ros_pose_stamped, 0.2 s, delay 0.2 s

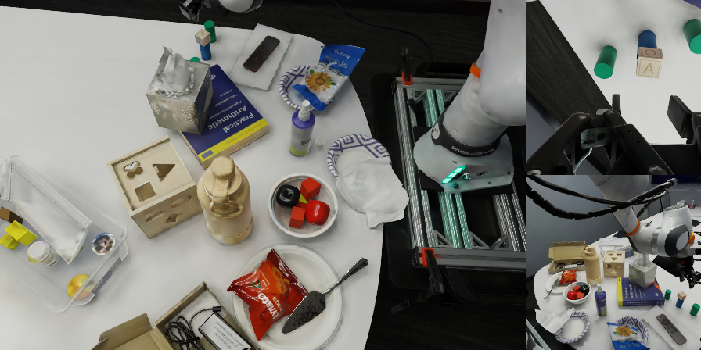R 597 -327 164, 21 -29 -94, 56 82 -13, 50. Camera 398 478 848, 2 -45 -89, -100 -5 0
pose: {position: {x: 0.5967, y: -0.3273, z: 0.1641}, orientation: {x: 0.278, y: 0.944, z: -0.109, w: 0.143}}
gripper: {position: 0.0500}

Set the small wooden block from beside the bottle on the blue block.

pose: {position: {x: 0.5736, y: -0.3189, z: 0.1909}, orientation: {x: 0.272, y: 0.948, z: -0.099, w: 0.136}}
gripper: {position: 0.0494}
